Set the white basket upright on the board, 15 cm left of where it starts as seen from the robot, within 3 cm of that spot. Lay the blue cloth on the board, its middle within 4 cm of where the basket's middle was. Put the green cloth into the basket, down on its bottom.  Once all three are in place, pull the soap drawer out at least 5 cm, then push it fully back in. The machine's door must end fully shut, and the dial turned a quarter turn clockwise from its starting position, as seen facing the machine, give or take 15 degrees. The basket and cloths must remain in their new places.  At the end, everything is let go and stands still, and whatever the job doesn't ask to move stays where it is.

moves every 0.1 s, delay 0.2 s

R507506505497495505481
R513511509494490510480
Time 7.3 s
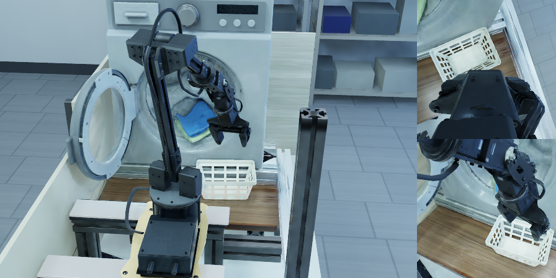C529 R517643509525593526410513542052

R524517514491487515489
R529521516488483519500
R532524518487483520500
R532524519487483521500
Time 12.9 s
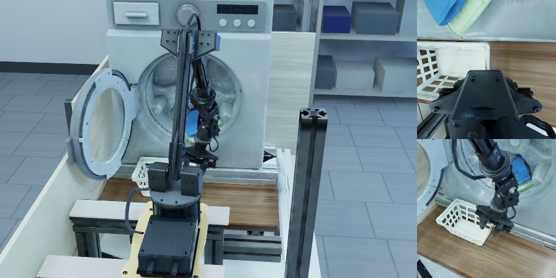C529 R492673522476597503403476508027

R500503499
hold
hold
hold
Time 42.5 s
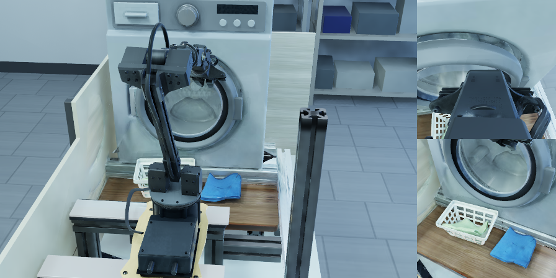C529 R501613529515560578402498520021

R499491493504500498508
R500496498
hold
hold
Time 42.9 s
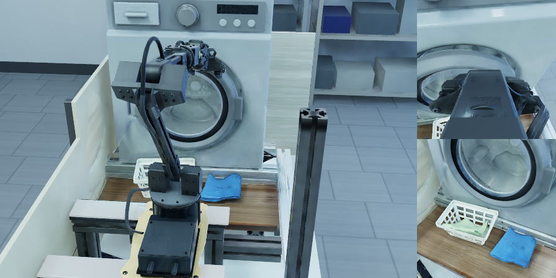C529 R501606526518551584402499521051

hold
hold
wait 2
R494486501507498499500
R487473503514495498500
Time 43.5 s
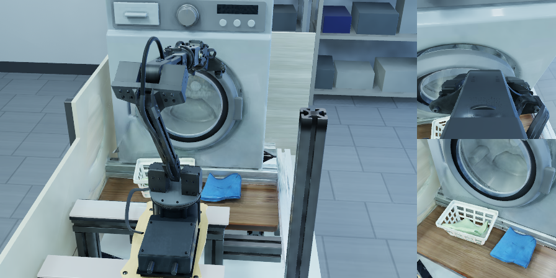C529 R501606526518551584402500521051

R478458504522491497500
R473450505526489496500
R477454506524491497500
R481461508520493498500
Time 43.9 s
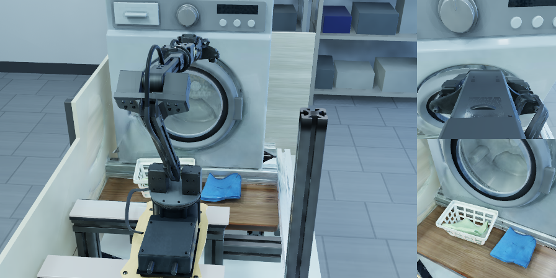C529 R496594528513529595401500514051

R490474511514497498500
R497485514509499499500
R499495510
R499499505
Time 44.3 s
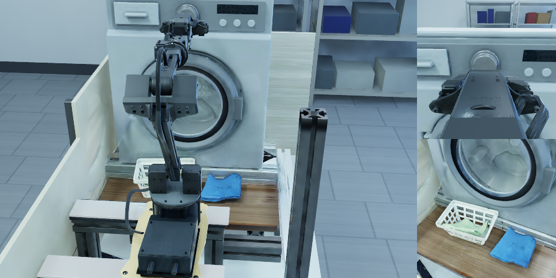C529 R491579531505502600400501505051

R499499502
hold
hold
hold
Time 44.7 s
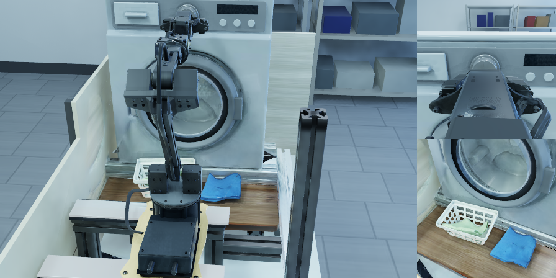C529 R491578532506500600400501506051

hold
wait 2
R500500506
R501500512
R501501514
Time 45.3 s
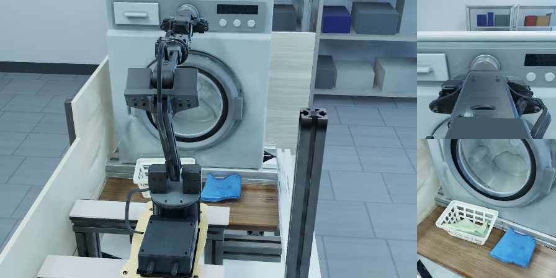C529 R490578533506500600400500506051

R501500513
R501500508499500499483
R501500502499501499483
R501500500500501500488
